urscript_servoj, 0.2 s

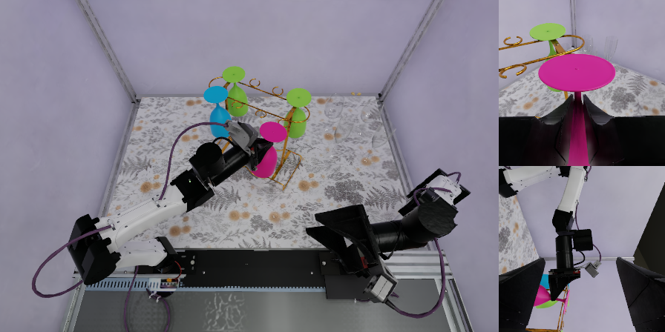R joints 128 25 59 -34 29 -90, -6 -111 412, -14 99 -1, -1 1 100, 90. L joints -51 68 53 20 1 -1, 264 -25 328, 62 -78 8, -78 -63 -1, 11. Camera -169 19 940, 50 1 -86, 1 -100 -1
servoj([2.2286, 0.4301, 1.0227, -0.5962, 0.5125, -1.5757]) # right
rq_move(1) # right
servoj([-0.8896, 1.1902, 0.9266, 0.3518, 0.0149, -0.0118]) # left
rq_move(223) # left

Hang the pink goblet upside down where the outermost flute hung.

servoj([2.2289, 0.4301, 1.0227, -0.5971, 0.5151, -1.5751]) # right
rq_move(0) # right
servoj([-0.8895, 1.1943, 0.9223, 0.3713, 0.0085, -0.0183]) # left
rq_move(255) # left
